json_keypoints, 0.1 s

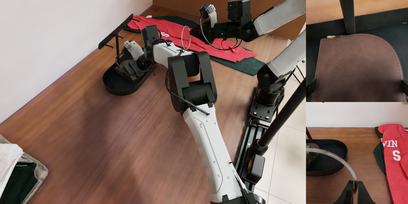R 337 -356 146, 95 0 -32, 0 -100 -1, 4. L 514 -171 21, 70 -13 -70, -19 -98 -1, 82. Camera 98 427 600, 32 -60 -73, -88 -47 0
{"right": {"points": [223.2, -356.5, 184.4, 336.8, -344.4, 145.7, 336.8, -368.1, 145.5]}, "left": {"points": [430.8, -155.4, 105.7, 504.6, -221.4, 20.9, 524.3, -121.4, 21.5]}}

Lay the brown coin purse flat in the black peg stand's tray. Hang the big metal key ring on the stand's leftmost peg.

{"right": {"points": [223.2, -356.5, 184.3, 336.8, -346.3, 145.5, 336.8, -366.3, 145.3]}, "left": {"points": [430.3, -154.3, 96.8, 504.5, -224.2, 11.0, 523.9, -110.1, 12.8]}}
